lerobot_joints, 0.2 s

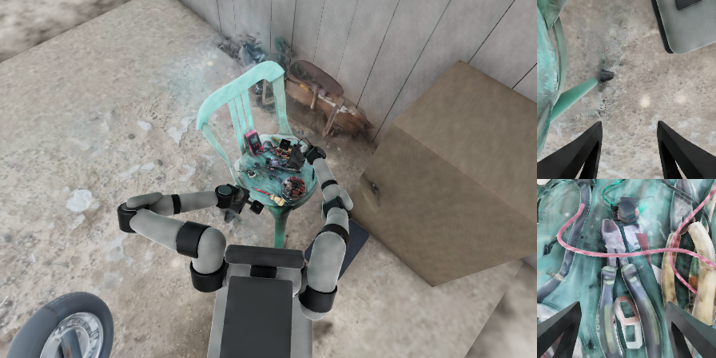R joints -41 10 -31 -53 -14 21 -63, 603 -65 64, 12 49 -87, 97 -25 0, 66. L joints -59 64 -81 -134 -18 41 -64, 316 136 133, 0 -1 -100, -93 36 -1, 43. Camera -173 -9 1319, 47 2 -88, 9 -100 2
{"right_j1.pos": -41.3, "right_j2.pos": 10.2, "right_j3.pos": -31.0, "right_j4.pos": -53.2, "right_j5.pos": -14.3, "right_j6.pos": 21.0, "right_j7.pos": -63.1, "right_grip.pos": 73, "left_j1.pos": -59.1, "left_j2.pos": 63.7, "left_j3.pos": -81.5, "left_j4.pos": -134.1, "left_j5.pos": -18.0, "left_j6.pos": 41.3, "left_j7.pos": -64.0, "left_grip.pos": 48}

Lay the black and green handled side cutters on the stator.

{"right_j1.pos": -40.7, "right_j2.pos": 9.1, "right_j3.pos": -30.1, "right_j4.pos": -51.6, "right_j5.pos": -15.6, "right_j6.pos": 19.3, "right_j7.pos": -62.3, "right_grip.pos": 77, "left_j1.pos": -59.1, "left_j2.pos": 63.6, "left_j3.pos": -81.5, "left_j4.pos": -134.0, "left_j5.pos": -17.9, "left_j6.pos": 41.2, "left_j7.pos": -64.0, "left_grip.pos": 48}
